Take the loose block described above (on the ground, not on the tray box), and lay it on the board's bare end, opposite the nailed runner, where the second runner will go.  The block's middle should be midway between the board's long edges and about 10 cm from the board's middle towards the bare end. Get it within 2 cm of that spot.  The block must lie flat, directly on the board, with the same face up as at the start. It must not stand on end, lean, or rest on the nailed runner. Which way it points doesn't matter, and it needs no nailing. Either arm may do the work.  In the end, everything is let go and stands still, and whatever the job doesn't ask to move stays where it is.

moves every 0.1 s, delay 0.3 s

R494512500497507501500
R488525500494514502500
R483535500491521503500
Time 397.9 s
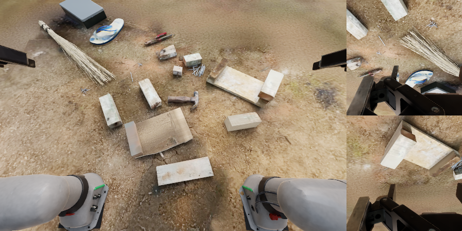C566 R613581321500588548400498504088e595540172 L390579324500587549400500502088e406540174

R481540501490524503500
R482541502490526503500
R483540503490526503500
R483540504491526504500
R483539505491526504500
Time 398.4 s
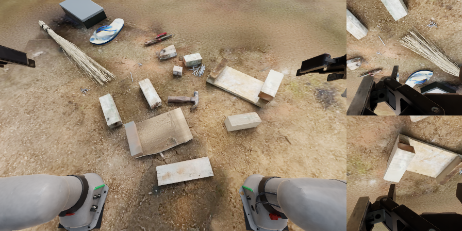C566 R607593320507592538403497525088e591537175 L390579324500587549400500502088e406540174

R483540504491525504500
R483540504491525504500
R484540504491526505500
R484540504491526505500
R484540504491526505500
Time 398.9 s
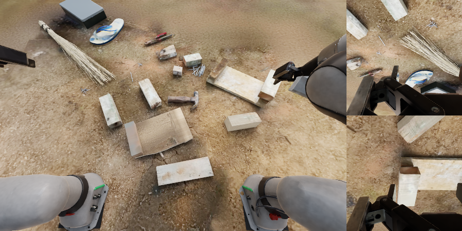C566 R601607319514596524414499552088e585530184 L390579324500587549400500502088e406540174

R484539505490525505500
R484539505490525505500
R484540505490526505500
R485541505490526505500
R486542504490526505500
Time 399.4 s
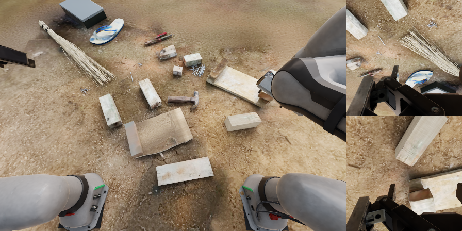C566 R596623317515599507435504576088e581522198 L390579324500587549400500502088e406540174

R487542504490526505500
R487542503490526505500
R488540503492523505500
R490536503493519505500
R491530503495516504500
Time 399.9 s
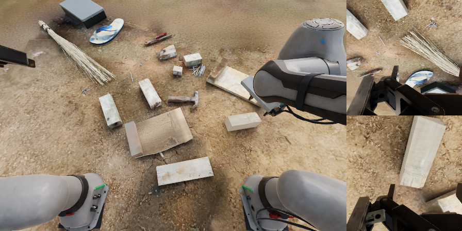C566 R592641316510599489464514592088e582516219 L390579324500587549400500502088e406540174

R493520503496512503500
R494516503498508502500
R495512503500505501500
R496511503501503501500
R497510502
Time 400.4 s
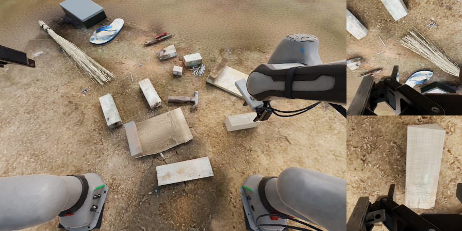C566 R590652315504598480479520596088e586514233 L390579324500587549400500502088e406540174

R498511501
R499511499
R499512498
R500510498
R500507499
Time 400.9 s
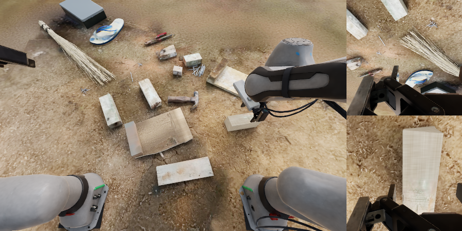C566 R589655315502598480480520596088e587514237 L390579324500587549400500502088e406540174

R501504500
R501503501
R502502501
R502502500
R502502500
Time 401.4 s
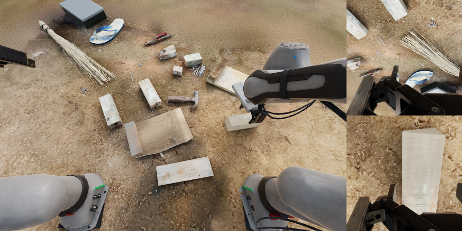C566 R588658314502598480480520596088e588514239 L390579324500587549400500502088e406540174

R502501499
R501501500
hold
hold
hold
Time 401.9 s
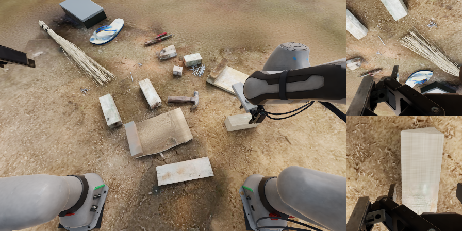C566 R589658315502598481482519596088e588514239 L390579324500587549400500502088e406540174

R500503498499500499500
R499507496
R498510495498500499500
R498510495
R499511496
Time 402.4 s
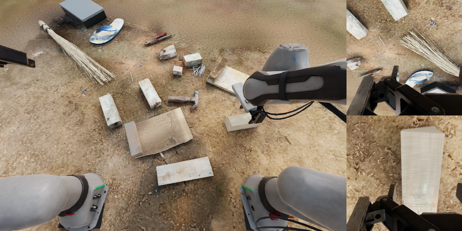C566 R589659314503598480482520596088e588514240 L390579324500587549400500502088e406540174

R499511497
R500512497
R500511497
R500511497
R500511497
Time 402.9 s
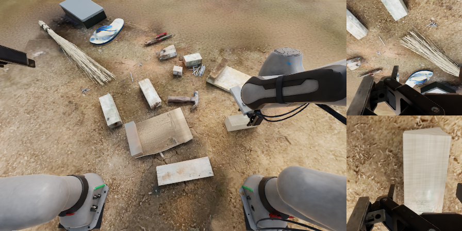C566 R588663313504598479482521596088e589514243 L390579324500587549400500502088e406540174

R500511498
R500511498
R500509498
R500506498
R501503499
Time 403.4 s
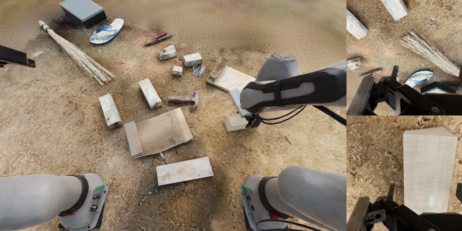C566 R588666312504598479482521596088e591514246 L390579324500587549400500502088e406540174

R501501499500500499493
R501500500500500499493
R500499500500500499485
R500498500500500500492
R500498500500500500486
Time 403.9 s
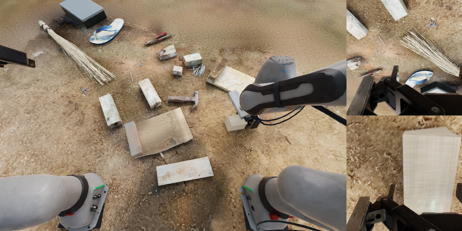C566 R588668311504598479482521596084e592515249 L390579324500587549400500502088e406540174

R501497500500500500493
R501497500500500500488
R501497500500500500494
R501497500500500500490
R501497500500500500493
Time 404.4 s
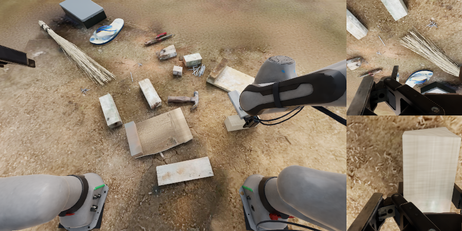C566 R588668311504598479483521596065e592515249 L390579324500587549400500502088e406540174

R501497501500500500460
R501497501500500500460
R501497501500500500460
R501497501
R501497501
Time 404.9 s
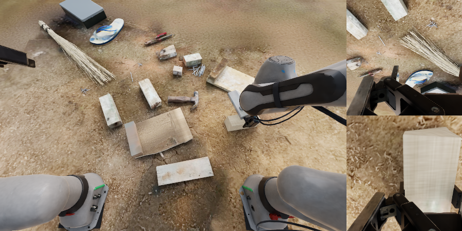C566 R588668311504598479483522596062e592515248 L390579324500587549400500502088e406540174

R501497501
R501497501
R501497501
R501497501
R501497501
R501486501
R501476501
R501460501
R500446501
R500440501
R498439501
R497453499
R495468498502498502490
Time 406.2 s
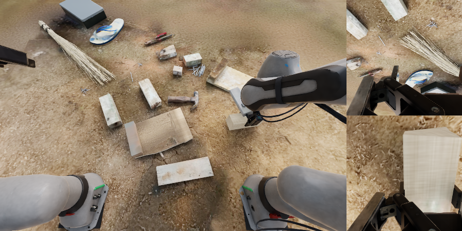C566 R589660312504597477484524596062e589514242 L390579324500587549400500502088e406540174

R494480497501499503490
R493487497500499504490
R493490497500499504490
R493490497500499504490
R495490498501499503490
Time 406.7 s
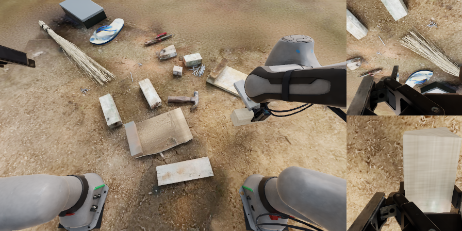C566 R590651312507597479484522596062e584514232 L390579324500587549400500502088e406540174

R497491499
R499493500
R500496499
hold
R501502499
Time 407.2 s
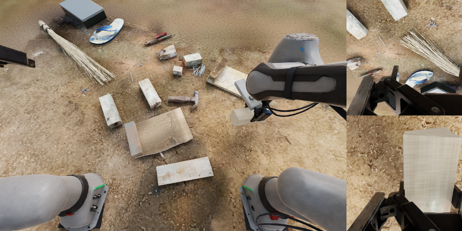C566 R588649312504598478482522596062e584514230 L390579324500587549400500502088e406540174

R501504499
R501503499
R500503500
R500502502
R500501502
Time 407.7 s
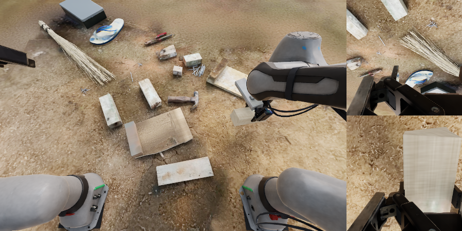C566 R588648311504598479482522596062e584514228 L390579324500587549400500502088e406540174

R500501503
R500501503
R500501502
R500501501
hold
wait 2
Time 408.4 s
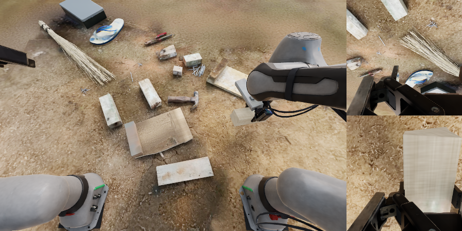C566 R588648311504598479482521596062e584514228 L390579324500587549400500502088e406540174

hold
R487502500499492500490
R475503499499484500490
R463504498499477499490
R455504498499474499490
R454504498499473498490
R455503499499472498490
R457503501499472498490
R458503502499472498490
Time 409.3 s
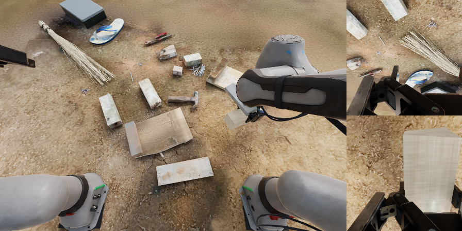C566 R579649310508598480462521590062e583514227 L390579324500587549400500502088e406540174

R458503503499471498490
R457504503499471498490
R456504503498471498490
R456504502498471498490
R455504502498471498490
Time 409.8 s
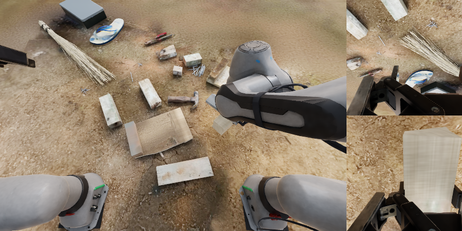C566 R563650309515598485434521572062e582514227 L390579324500587549400500502088e406540174

R455504503499472498490
R454504503499472498490
R454504502499472498490
R453504502499471498490
R452504502499471499490
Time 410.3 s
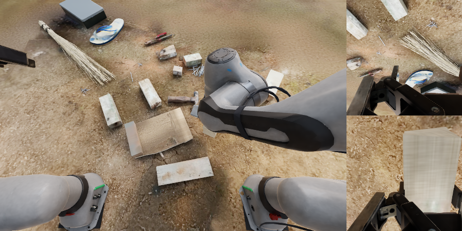C566 R546651308522597492412523542062e582514233 L390579324500587549400500502088e406540174

R451504502499471499490
R451504502499472499490
R451504501499472499490
R450504501498472499490
R452504501498473499490
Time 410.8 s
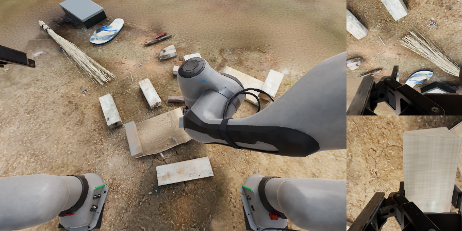C566 R532652307525597499404525512062e581515240 L390579324500587549400500502088e406540174

R456503501498476499490
R463502501499479499490
R470501502499485498490
R475500502500489498490
R479500502500492498490
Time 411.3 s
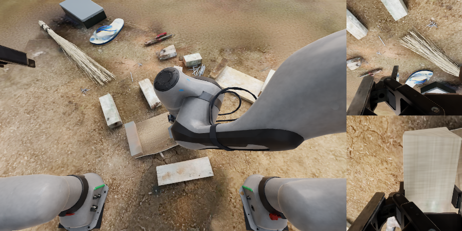C566 R516653306524597507406525478062e580517250 L390579324500587549400500502088e406540174

R481499502500494498490
R483499502500495498490
R484499503501496498490
R484499503501496499490
R485499503501497499490
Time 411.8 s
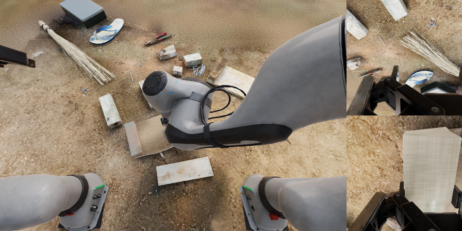C566 R510654306524597508408525469062e579518256 L390579324500587549400500502088e406540174

R488499503501498498490
R491499503502498498490
R493499504
R494499504
R495499504
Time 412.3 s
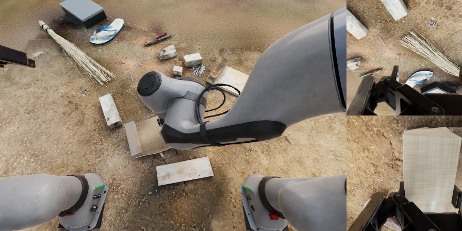C566 R506654306523597508409525466062e578519258 L390579324500587549400500502088e406540174

R495499504
R495499503
R496500501
R497500501
hold
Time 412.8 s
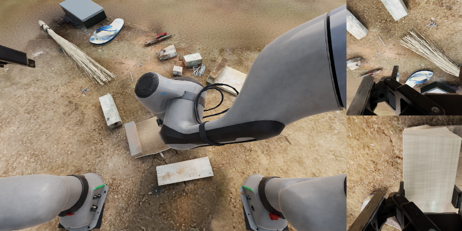C566 R506654307524596510410526465062e578520259 L390579324500587549400500502088e406540174

hold
hold
hold
hold
R502502501
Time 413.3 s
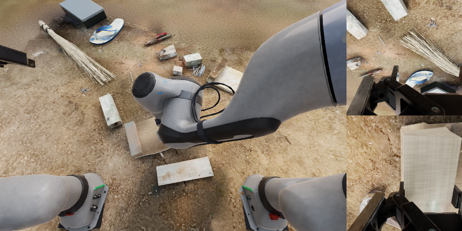C566 R505654307524596510410526466062e577521261 L390579324500587549400500502088e406540174

R503505502
R503507502
R503509502
R502511501
R501511500
R500511500
R499511500
R498510501500499501490
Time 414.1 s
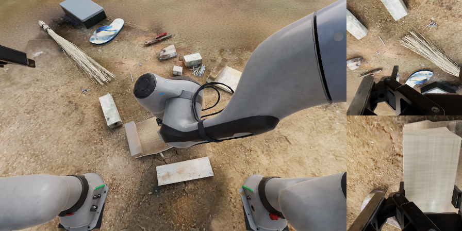C566 R506656308526596511410528466062e577521262 L390579324500587549400500502088e406540174

R497511501
R497512500
R496511500
R496511500
R496511500
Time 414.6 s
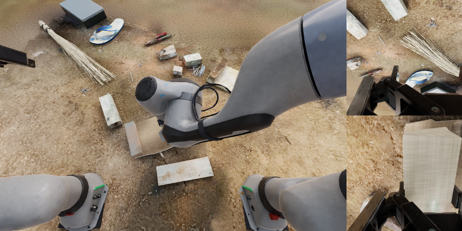C566 R507659308527596511411529465062e577522265 L390579324500587549400500502088e406540174

R496510500
R496510500
R495510500
R495510500
R495510499
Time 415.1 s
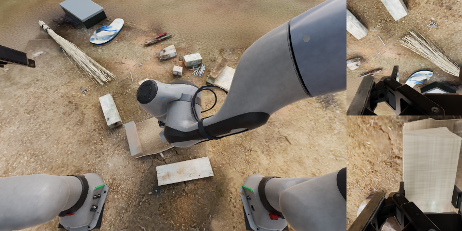C566 R507662308527596511411529465062e576524267 L390579324500587549400500502088e406540174

R496510499
R496509499
R496509499
R500500500500500500490
hold
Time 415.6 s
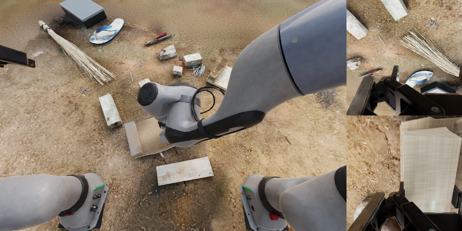C566 R507665309527596511411529465062e575525269 L390579324500587549400500502088e406540174

hold
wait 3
R500500499500500500526
R500500499500500500526
R500499499500500500526
R500499499500500500519
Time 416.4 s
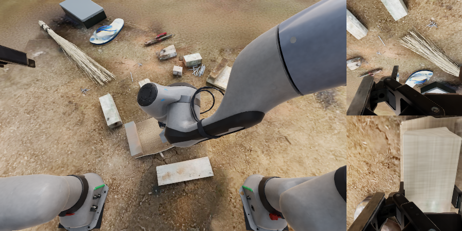C566 R507665309527596511411530466062e575525269 L390579324500587549400500502088e406540174

R498491498500500500507
R497484497
R494472495
R493462493
R494450493
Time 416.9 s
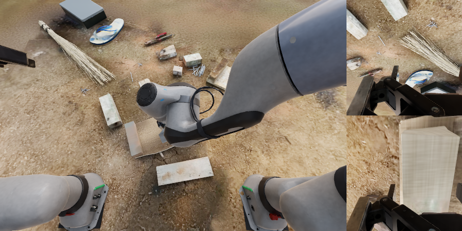C566 R506664309527596512411529466088e575525269 L390579324500587549400500502088e406540174

R496442493
R501443495
R505446497
R509463498
R510479499
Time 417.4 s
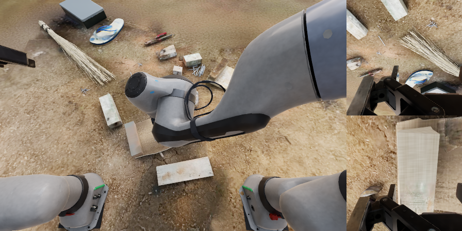C566 R501652307527596511410529466088e575522262 L390579324500587549400500502088e406540174

R509491498
R508498497
R508500496
R508500496
R507499497
